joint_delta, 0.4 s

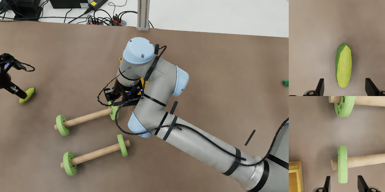R joints 38 -31 72 -78 125 229, 498 58 138, -11 28 -95, -33 89 30, 45. L joints -58 -104 -88 -107 -125 -15, 536 505 67, 0 0 -100, -47 -88 0, 67. Camera 227 -29 834, 39 -2 -92, 4 -100 4

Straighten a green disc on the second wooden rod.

R490504472528492506501 L500500500500500500501
